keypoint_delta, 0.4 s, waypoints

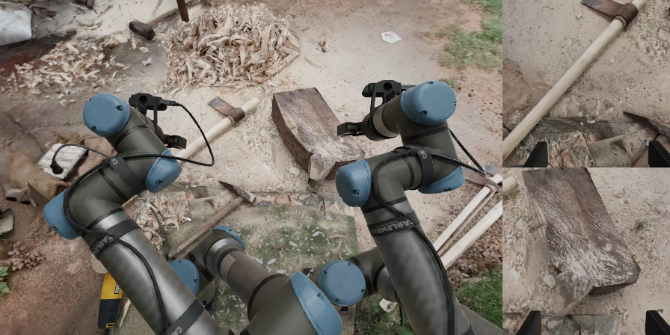R 299 606 457, 0 88 47, 100 0 0, 88. L -261 626 437, 2 90 43, 99 3 -10, 87. Camera 1035, -1 87 50, 100 2 0

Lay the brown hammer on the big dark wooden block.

L546604469480520411540516481
